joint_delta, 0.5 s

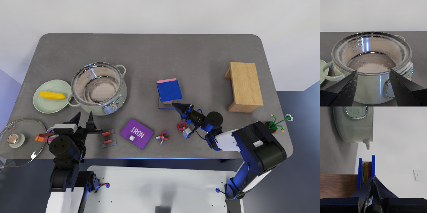R joints 26 104 26 79 -32 -91, 333 -40 137, 54 84 -1, 0 1 100, 0. L joints 1 18 20 -15 -1 0, 248 309 201, 96 4 -26, 4 -100 0, 41. Camera -2 10 855, 41 1 -91, 4 -100 0

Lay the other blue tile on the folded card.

R492525546481489503500 L500500500500500500501
